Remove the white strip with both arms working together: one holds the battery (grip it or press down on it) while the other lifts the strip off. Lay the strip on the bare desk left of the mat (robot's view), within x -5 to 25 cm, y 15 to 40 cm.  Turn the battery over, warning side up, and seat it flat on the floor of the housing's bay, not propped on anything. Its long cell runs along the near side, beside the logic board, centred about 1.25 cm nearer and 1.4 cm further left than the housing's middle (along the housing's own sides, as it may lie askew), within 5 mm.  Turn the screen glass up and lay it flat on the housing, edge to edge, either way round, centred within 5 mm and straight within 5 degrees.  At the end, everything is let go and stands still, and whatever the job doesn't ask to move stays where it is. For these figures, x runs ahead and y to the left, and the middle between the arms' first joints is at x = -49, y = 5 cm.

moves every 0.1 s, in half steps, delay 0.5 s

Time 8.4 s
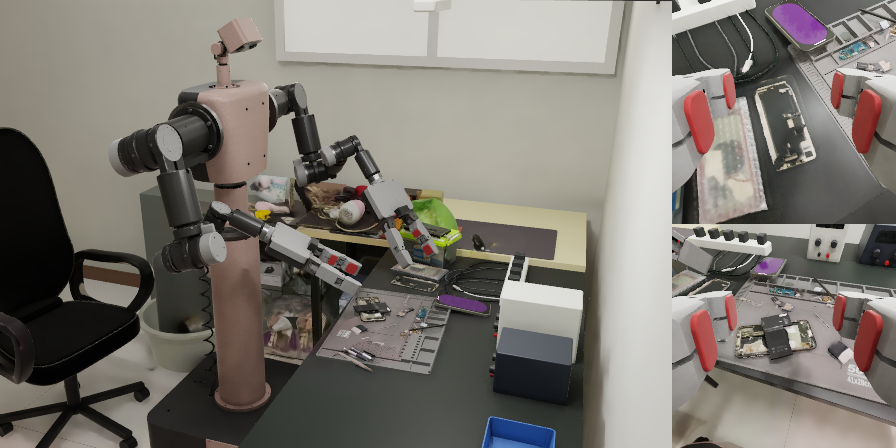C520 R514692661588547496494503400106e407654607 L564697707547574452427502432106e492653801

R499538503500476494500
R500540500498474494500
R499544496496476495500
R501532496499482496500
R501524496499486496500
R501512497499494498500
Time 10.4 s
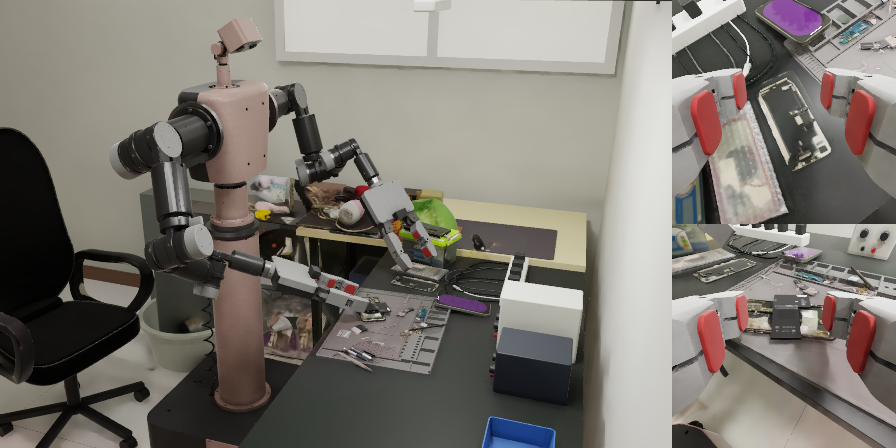C520 R517708663589540522522503403091e404644591 L564700707547574452417519447091e494652805

R512516504500500500492 L503514501515526484500e492506503
R507508502500500500492 L501516502517526483496e486510497
R502502499500500500492 L497514499515524484495
R503502501500500500492 L500514500517526483496
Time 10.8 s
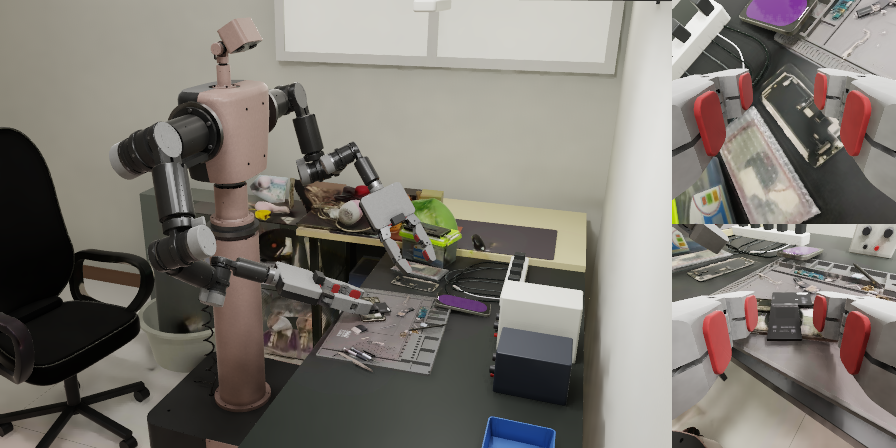C520 R520712663590538522522503403074e405646593 L564703707547574452412535469070e495652806

R504502501500500500492 L503514501517526483492
R507502502500500500492 L503514501517526483494e489508498
R507504502500500500492 L501514502517526483495e483512493
R508504504500500500492 L497514499514524486496
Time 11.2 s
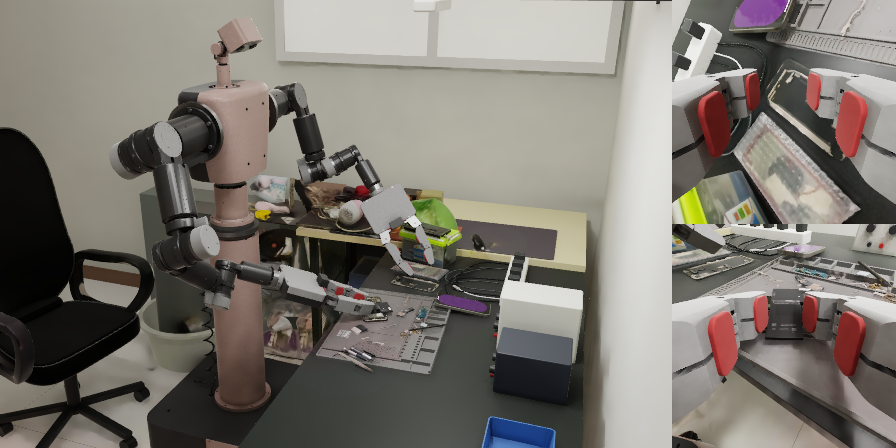C520 R523713664590537522522503403053e406646595 L564705706547574452414550491060e495652808

R510502503500500500492 L500514500516526486495
R507504502500500500492 L501516502517526483500e493506498
R507504502500500500495 L504512501517526481492e483510493
R507504502500500500495 L500516500516524486492
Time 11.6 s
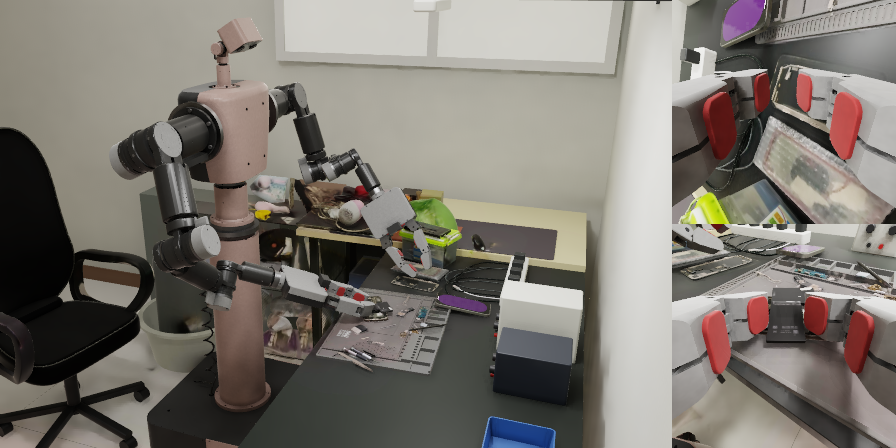C520 R524714664590537522522503403028e407647595 L565708707548574452422561516042e496652809

R504502501500500500495 L500514500514522486500
R503496501 L499514503511518490496e485510499
R500492500 L498514505509514490493e476516494
R500482500 L495514504504506494505
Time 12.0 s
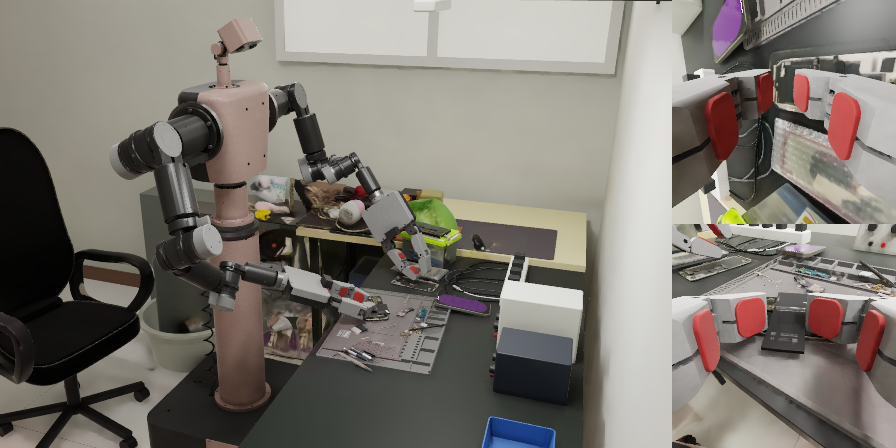C520 R526714665590537522522503403010e408647596 L566711707548574452436566539019e496652810

R501474502500500500506 L493516505
R500464500500496500500 L493516505
R500456500499494498500 L494516506e470516494
R501446497501490497500 L494510506e466518489
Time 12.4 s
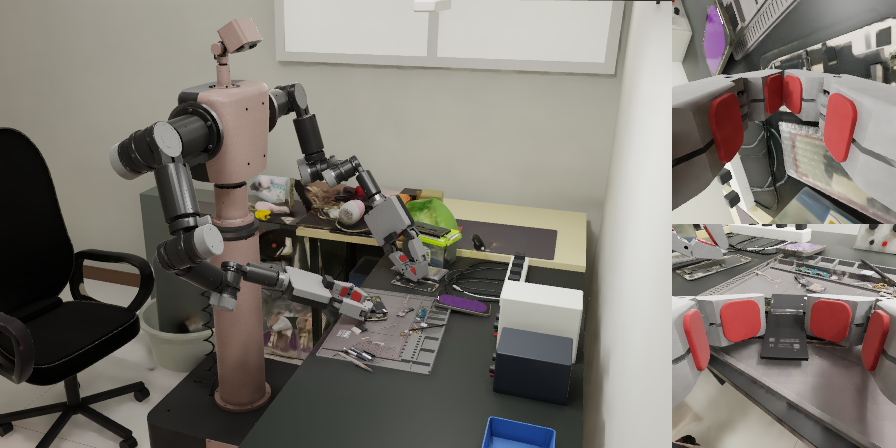C520 R526714665590538522522504403003e408647596 L565714707547574452449567553014e494653810

R501440497501486497500 L487506505
R504434492501484496500 L467502510
R502430495501484496500 L449502516
R505428492501484496500 L442504517
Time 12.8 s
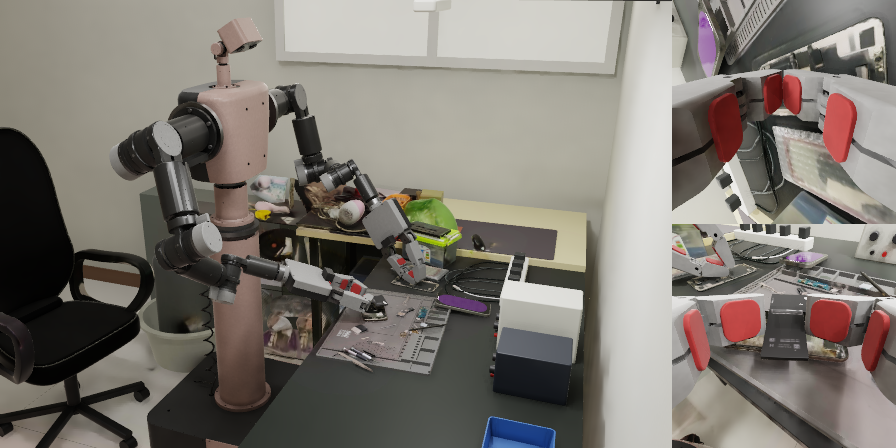C520 R526707665590537524525503403003e408643592 L565716708548573452451568554013e491655811

R505430496501482497500 L442504517e437524503
R505446492499488496500 L443504519e429524498
R504460492499492496500 L440506517
R501480497 L442504517
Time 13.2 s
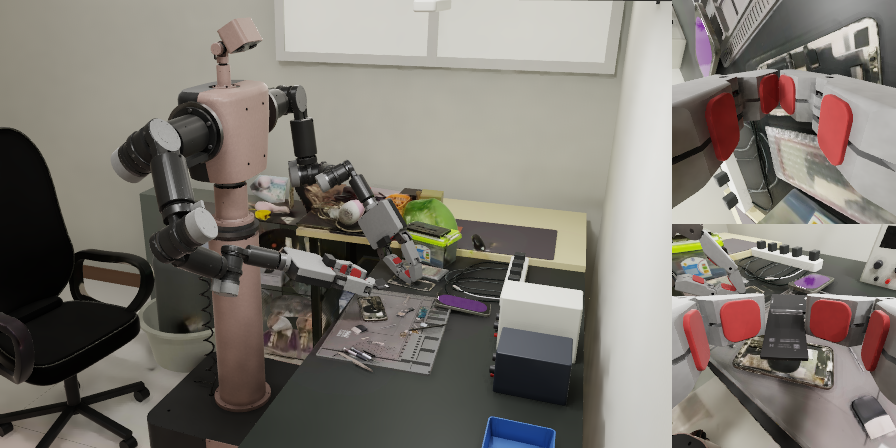C520 R526693665587535535536503407003e408634583 L558716710548573452451568554013e483659811

R503494497 L442504517
L442502517e428512501
L440502517e416510496
L452504513
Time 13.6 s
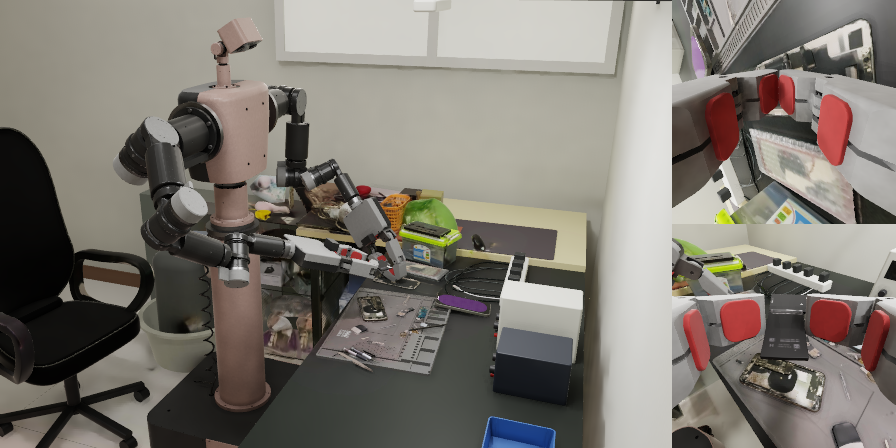C520 R526682666583534545546504411003e407625576 L547716714548573452451568554013e471663813

L467504510
L485500501e465500485
L499494496e468498471
L504482494
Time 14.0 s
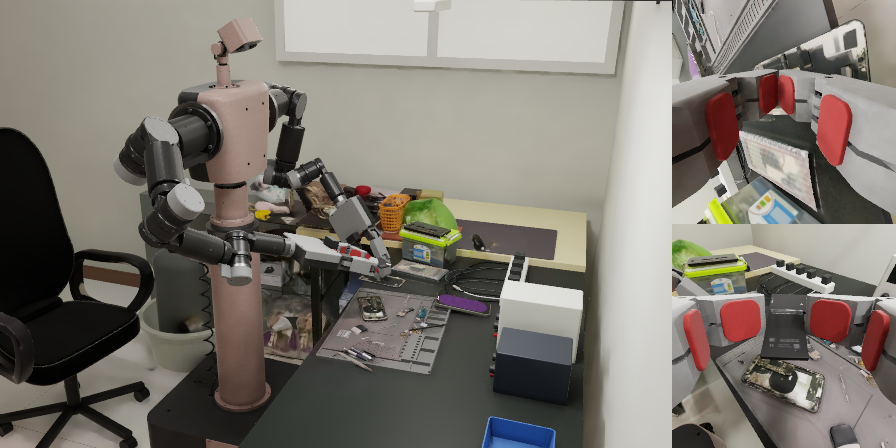C520 R526681665583533545547503412003e407623575 L535716718549573452451568554013e460666815

L507470491
L504480494
L503494497e489498487
Le488498490
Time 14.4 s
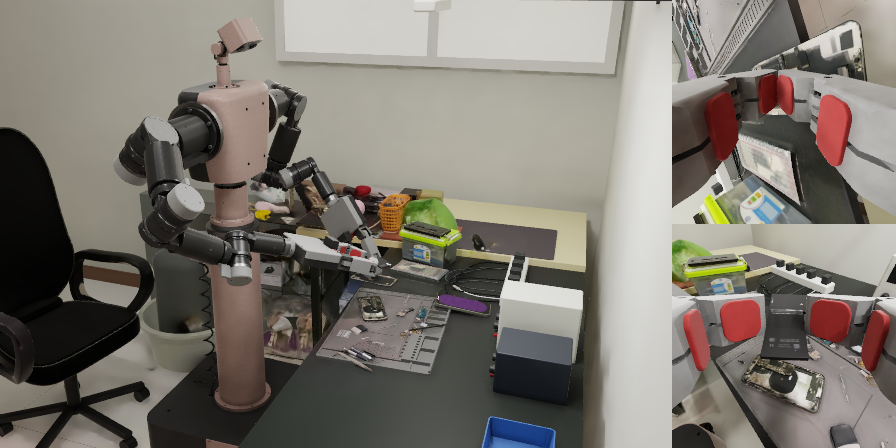C520 R526681665583533545547503412003e407623575 L531716718548573452451568554013e452666814

hold
hold
hold
L499482498495510498509
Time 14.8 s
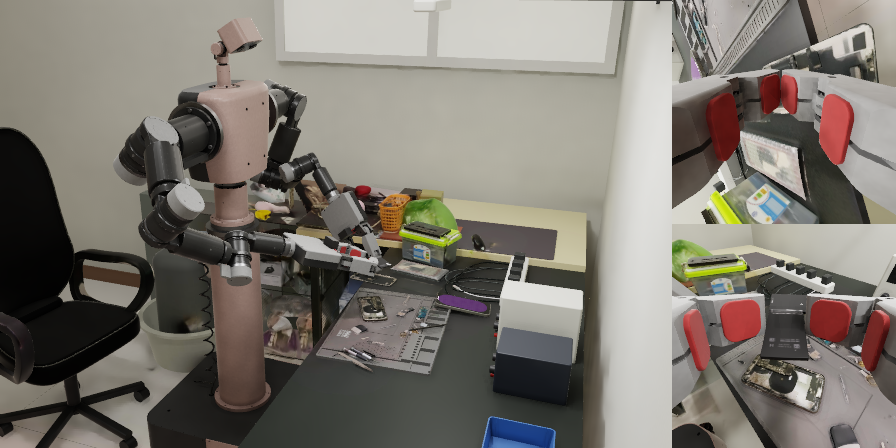C520 R526681665583533545547503412003e407623575 L532713718548574452451568555013e452666810

R500498500 L501462496492520495509
R503498501499498498500 L501456496491522493510
R503498501499498496500 L502456495488522491511e507500538
R502496499499498496500 L500462489486518490511e492500537
R501498502501498497500 L501466485486512490512
